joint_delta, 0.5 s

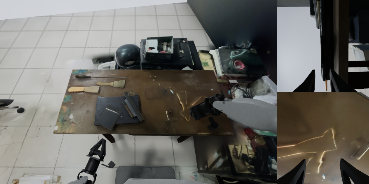R joints -52 -65 91 112 78 42 38, 437 -251 88, 18 7 -98, -39 92 0, 52. L joints -34 47 -32 -98 -55 17 -47, 290 250 33, 96 -29 -2, -2 1 -100, 21. Torso joints -184. Base. Head 0 60. Camera 162 58 799, 49 1 -87, 1 -100 0

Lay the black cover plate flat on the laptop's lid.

done
